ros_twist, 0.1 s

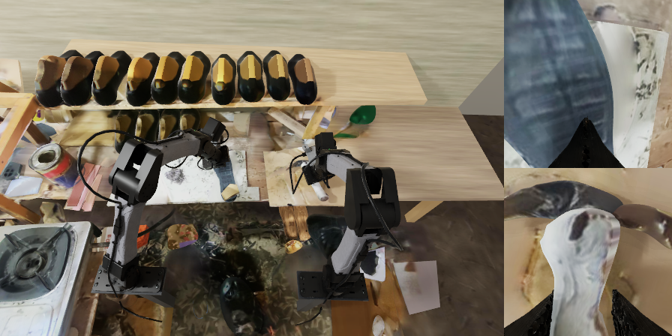R 379 -283 39, 33 2 -94, 31 -95 9, 43. L 433 55 23, 25 -30 -92, 11 -93 34, 0. Camera -159 -49 917, 54 0 -84, 2 -100 2

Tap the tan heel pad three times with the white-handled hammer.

right_twist: {linear: {x: -0.021, y: 0.070, z: 0.108}, angular: {x: 0.46, y: 0.07, z: 0.07}}
right_gripper: {position: 0.000}
left_twist: {linear: {x: 0.000, y: 0.000, z: 0.000}, angular: {x: 0.00, y: 0.00, z: 0.00}}
left_gripper: {position: 0.000}
